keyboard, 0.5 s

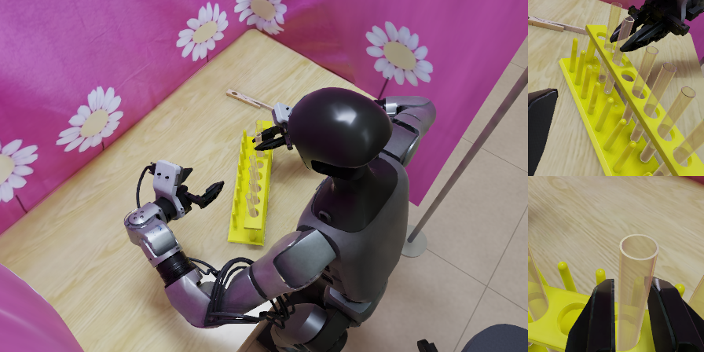R 0 908 631, -92 34 -19, -20 3 98, 15. L -109 833 492, 59 26 76, 80 -28 -53, 81. Camera 1027, 1 86 51, 100 -2 0

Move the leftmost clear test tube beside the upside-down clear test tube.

R> d1 r2 w1 z7
